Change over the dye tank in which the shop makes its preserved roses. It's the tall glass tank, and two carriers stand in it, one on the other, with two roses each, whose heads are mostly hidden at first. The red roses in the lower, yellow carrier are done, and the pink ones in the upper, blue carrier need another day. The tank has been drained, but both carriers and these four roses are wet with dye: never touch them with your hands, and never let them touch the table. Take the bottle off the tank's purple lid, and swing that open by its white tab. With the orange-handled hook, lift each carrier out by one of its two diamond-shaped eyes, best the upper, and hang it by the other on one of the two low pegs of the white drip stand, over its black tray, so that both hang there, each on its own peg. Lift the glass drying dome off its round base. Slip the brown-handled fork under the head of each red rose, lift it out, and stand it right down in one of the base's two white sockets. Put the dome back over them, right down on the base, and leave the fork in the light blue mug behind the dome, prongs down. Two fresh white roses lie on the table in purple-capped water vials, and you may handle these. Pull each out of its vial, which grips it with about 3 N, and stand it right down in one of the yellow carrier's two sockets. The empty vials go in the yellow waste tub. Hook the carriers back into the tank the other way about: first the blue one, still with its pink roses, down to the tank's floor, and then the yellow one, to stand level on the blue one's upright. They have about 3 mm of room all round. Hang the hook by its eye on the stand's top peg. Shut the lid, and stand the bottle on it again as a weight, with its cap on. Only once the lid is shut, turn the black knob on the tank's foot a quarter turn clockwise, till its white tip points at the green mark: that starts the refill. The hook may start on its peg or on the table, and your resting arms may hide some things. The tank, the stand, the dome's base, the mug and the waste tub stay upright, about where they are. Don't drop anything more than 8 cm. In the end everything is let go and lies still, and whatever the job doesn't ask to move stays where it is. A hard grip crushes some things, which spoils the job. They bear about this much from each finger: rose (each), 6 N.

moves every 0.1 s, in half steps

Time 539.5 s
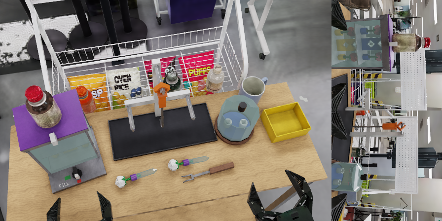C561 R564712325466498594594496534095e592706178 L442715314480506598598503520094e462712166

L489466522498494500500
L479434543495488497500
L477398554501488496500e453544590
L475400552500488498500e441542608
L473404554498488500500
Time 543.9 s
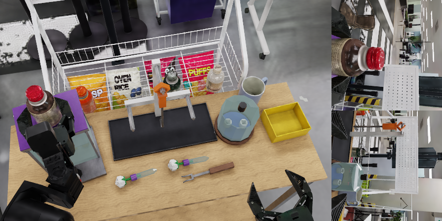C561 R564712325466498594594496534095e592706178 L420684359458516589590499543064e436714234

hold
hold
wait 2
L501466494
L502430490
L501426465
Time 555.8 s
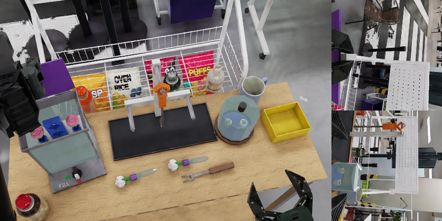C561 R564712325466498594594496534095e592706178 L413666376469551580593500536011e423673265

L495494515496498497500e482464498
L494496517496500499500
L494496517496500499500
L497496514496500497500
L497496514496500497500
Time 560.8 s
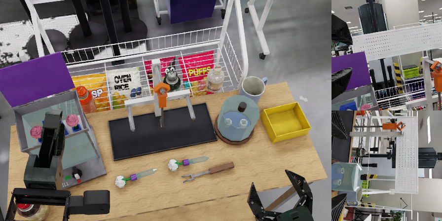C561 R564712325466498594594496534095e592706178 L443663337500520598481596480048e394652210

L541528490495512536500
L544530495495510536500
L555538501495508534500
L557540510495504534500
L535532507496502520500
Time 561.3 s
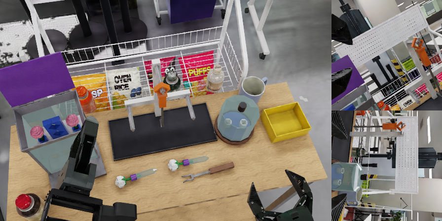C561 R564712325466498594594496534095e592706178 L456669337501523597451585480048e395657221

L533528511496500520500
L546530514496500530500
L546532514495502524500
L540528514497500524500e525528558
L550528516498500530500e533530570
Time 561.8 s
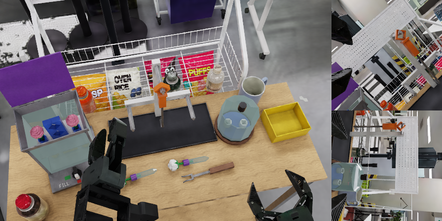C561 R564712325466498594594496534095e592706178 L468676339496524597432571479048e400662237

L542530513498500522500
L542528513497500524500
L552534515496500530500
L544524515497500524500
L540522514499500524500
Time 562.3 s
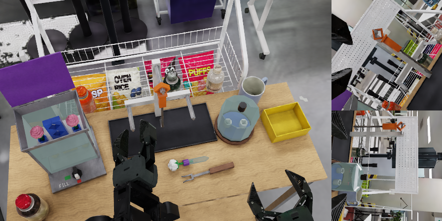C561 R564712325466498594594496534095e592706178 L481683342491525596418553478048e409666252

L550526516498500530500
L542524515497500526500
L541520519499500526500e541514539
L549526520499500533500e552518543
L538524516498500522500
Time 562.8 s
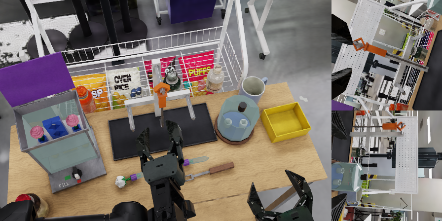C561 R564712325466498594594496534095e592706178 L494689346486524596407531479048e421668265

L529522520497500524500
L529524526498500528500
L527518526499500524500
L507514528498498518500
L496508530499500516500
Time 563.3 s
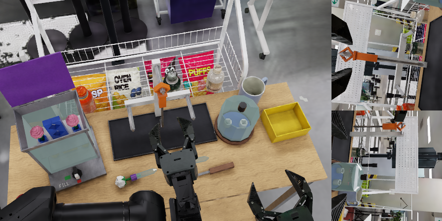C561 R564712325466498594594496534095e592706178 L500694351483523596403512480048e429667271

L494506527499500514500e505502503
L496504522500498510500e506506501
L496504518499498506500
L496504518500500508500
L496502518500500508500
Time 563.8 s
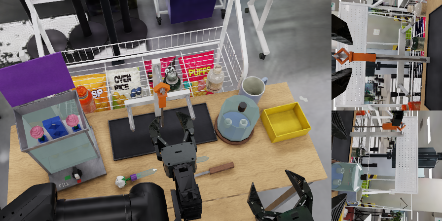C561 R564712325466498594594496534095e592706178 L500695356481522596402504480048e431667272

L496502518500500508500
L495502515499500506500
L496502509
L497498504
hold
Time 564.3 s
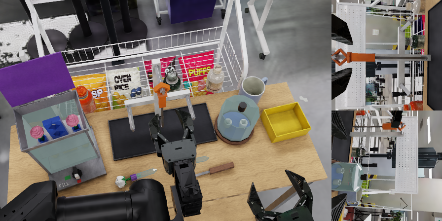C561 R564712325466498594594496534095e592706178 L500695358480522596402500480048e431667272

L498498502
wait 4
L493504523
L488508538
L486506540
L493502523
L496502520502498500500
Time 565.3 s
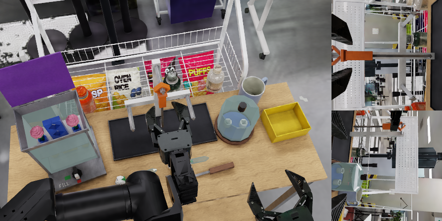C561 R564712325466498594594496534095e592706178 L497697365480521596402500479048e432666273

L498504520
L496504520
L495506515
L497506514
L497506514
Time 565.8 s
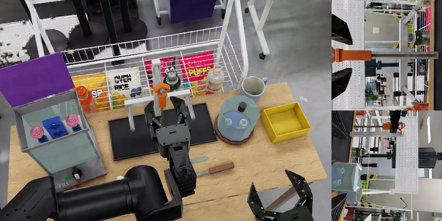C561 R564712325466498594594496534095e592706178 L496697369479521596402499479048e433667273

L499504514
L498504512
L499504506500500498460e499512496
L502504502500500498460e499512496
L500504500500500500469
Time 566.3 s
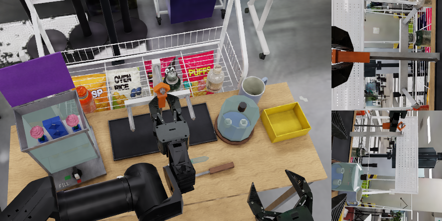C561 R564712325466498594594496534095e592706178 L496698371479521596402500479020e433668273

L500502500500500500488
L500502500500500500490
L500502500500500500490
L500502500500500500490
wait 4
L502490500501502496490
L502480498500502492490
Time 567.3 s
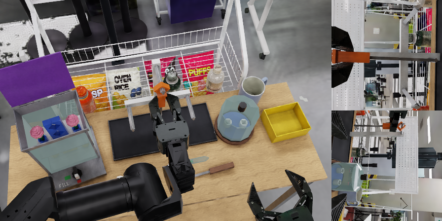C561 R564712325466498594594496534095e592706178 L496698371480521596402501479019e433668273

L505482487501502494490
L509486475
L510492471
L510494471
L511496466
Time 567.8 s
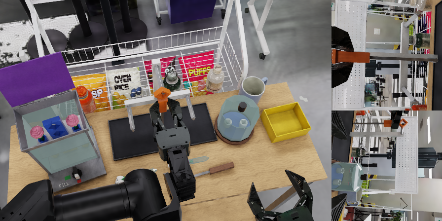C561 R564712325466498594594496534095e592706178 L497696366481521596402503480019e431667272

L512496460
L503468464500500498490
L492438470
L479398483502498498490
L469382490502496498490e470454488
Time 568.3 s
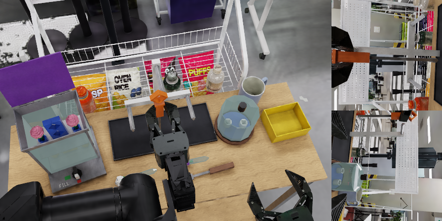C561 R564712325466498594594496534095e592706178 L493684359479523595403503477019e426662270

L460380488504496499490e463456480
L453394480
L441408470504498501490
L435416460504496501490
L439438459
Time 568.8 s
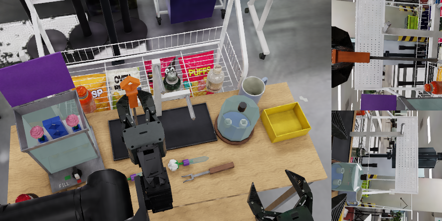C561 R564712325466498594594496534095e592706178 L478663352474522594404503473019e414652261

L446450462504500499490
L448462463504498501490
L468472475
L468472475
L455468468500500498490
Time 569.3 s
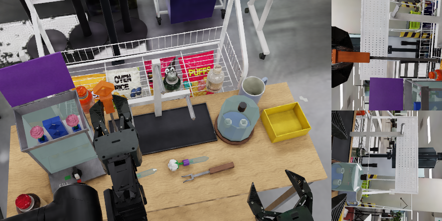C561 R564712325466498594594496534095e592706178 L465657345473522594404503471019e405648249

L446460464
L466468475504500501490
L464472474
L455470468502498500490
L444460464
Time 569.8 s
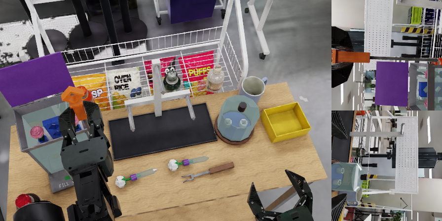C561 R564712325466498594594496534095e592706178 L453651338471522593405503469019e398646236

L468470475
L463470480504498501490
L451470480
L443464480504496501490
L443468499
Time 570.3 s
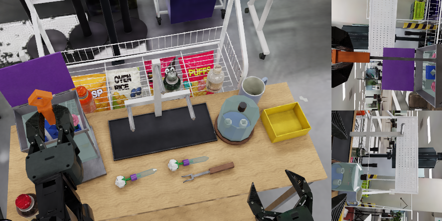C561 R564712325466498594594496534095e592706178 L440645333469522593405503468019e394645220

L443474517502498500490
L447476518
L463482523502496500490
L474488529
L479490530
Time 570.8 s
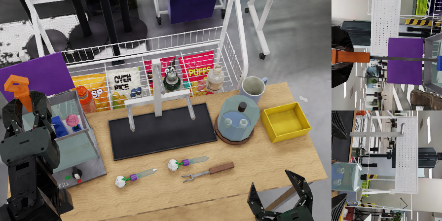C561 R564712325466498594594496534095e592706178 L430642339467521592406503466019e394645218

L483494523
L486496518
L489496514
L491496513500498500490
L491496513e501506515
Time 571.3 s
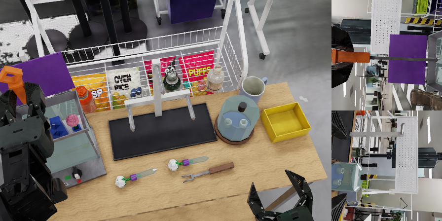C561 R564712325466498594594496534095e592706178 L426641343466521592406503465019e394645220

L491496513
L492494511
L496494507
L499494504
L502494500
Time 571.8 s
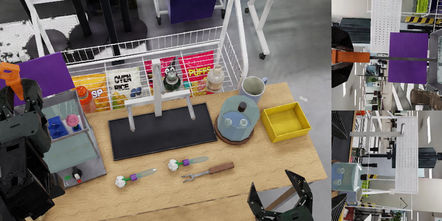C561 R564712325466498594594496534095e592706178 L425641345466521592407504465019e395646221

L502494500
L502494500
L502494500
L502496500
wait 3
L502528498
L504558499502498502490
L504574499
L504574499
L500572498
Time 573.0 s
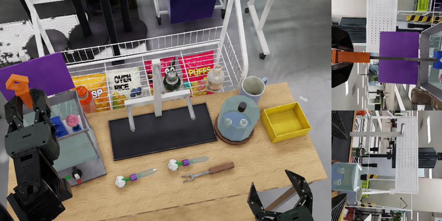C561 R564712325466498594594496534095e592706178 L425653346465519592407503464019e394649220

L502574498
L500556498
L500544498
L496526509
L492514519
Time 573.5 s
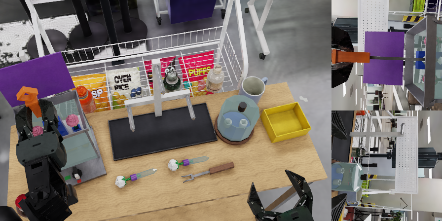C561 R564712325466498594594496534095e592706178 L425663347466520592407503464019e394652220

L489504516
L491504514
L493504515
L491502514
L491502514
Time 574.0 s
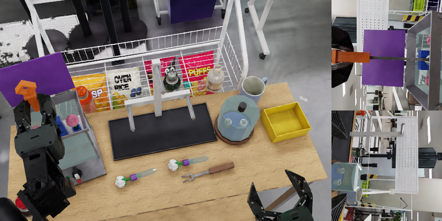C561 R564712325466498594594496534095e592706178 L423664351465520592407503464019e395652222

L491500514
L491500514
L492500511
L495500505
hold
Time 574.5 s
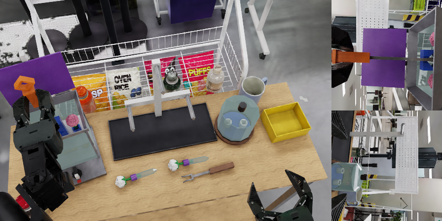C561 R564712325466498594594496534095e592706178 L422664353465520592407503464019e395652224

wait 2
L500480500
L500458500
L498420500
L498402500
L496376501506500499490
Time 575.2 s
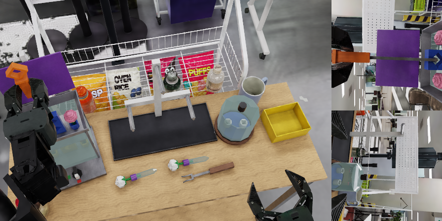C561 R564712325466498594594496534095e592706178 L423650353466522591407502465019e395648226

L496378501
L498380502
L502384500
L530422504504500501490e514486542
L554458507504502501490e517498548
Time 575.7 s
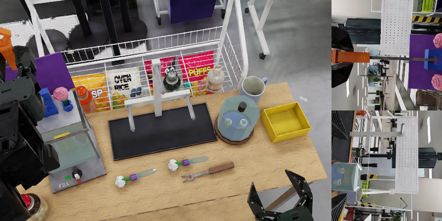C561 R564712325466498594594496534095e592706178 L427626354466520592406502465019e398641234

L573488511500506498490
L570488508500506498490
L572484509
L570482508502504500490
L550490506
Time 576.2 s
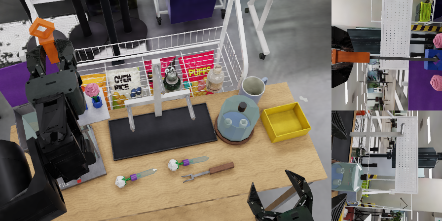C561 R564712325466498594594496534095e592706178 L445625356471521593405502469019e404639246

L546488505502502498490
L558488508502504498490
L574486509502506500490
L545488507
L548488506500502498490
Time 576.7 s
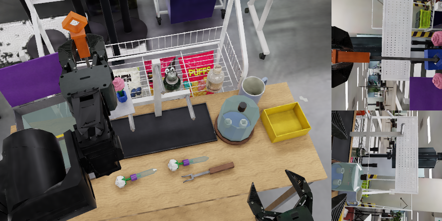C561 R564712325466498594594496534095e592706178 L459623358474520594404502473019e410637254

L556488507500502498490
L572488509502506500490
L545490507
L539508500500502498490
L546526495500502498490
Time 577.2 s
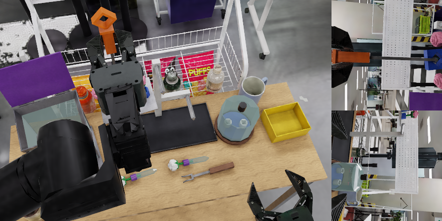C561 R564712325466498594594496534095e592706178 L473623359476520595403503475019e416636261

L540528496
L517542489
L499554484
L502576478500502500490
L503552484
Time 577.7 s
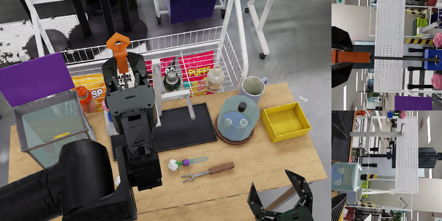C561 R564712325466498594594496534095e592706178 L477636356478520595403503477019e415643262

L503550484
L502556482
L502574478498502500490
L502550482
L501548484
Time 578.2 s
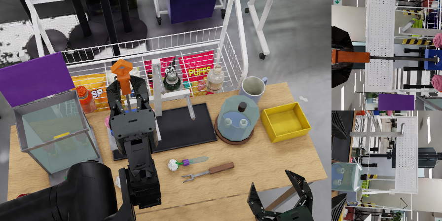C561 R564712325466498594594496534095e592706178 L477650352479520596403503478019e412651259

L502556482502502500490
L502576478
L504552482
L502548490
L499550494500502498490
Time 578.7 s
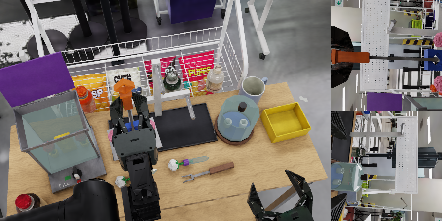C561 R564712325466498594594496534095e592706178 L477663349479519596402503479019e411658256

L499560494
L499540496
L498530508
L497530516494500501490
L494532519492500500490
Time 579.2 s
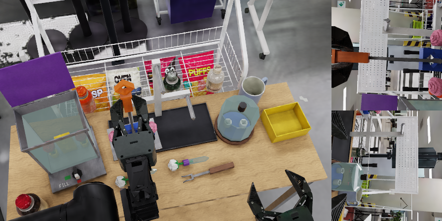C561 R564712325466498594594496534095e592706178 L476666351480516597402504479019e410661255

L495534515492500500490
L495536513491500502490
L496536511491500502490
L496538511491500502490
L496540511491500502490
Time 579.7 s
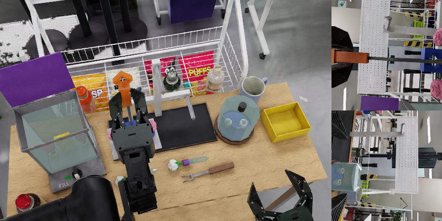C561 R564712325466498594594496534095e592706178 L476666356481516597402505480019e411661256

L496540507491500502490
L498540500489500502490
L501540496489500502490
L501540496489500502490
L501540496491500502490
L499540496491500502490
L499540496489500502490
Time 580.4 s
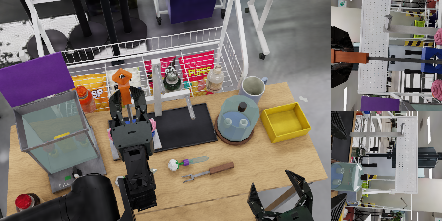C561 R564712325466498594594496534095e592706178 L475665357480515597402505479019e411661256

L499540496489500502490
L499540496489500502490
L501528496494500501490
L501514494498500502490
L502504492502500502490
L502494492504500501490
L500486490506500499490
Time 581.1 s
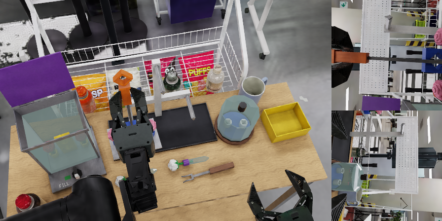C561 R564712325466498594594496534095e592706178 L476665355480513597402504480019e411661256

L500480488508500500490
L502480488508500502490
L502480488508500502490
L502478488
L502476488
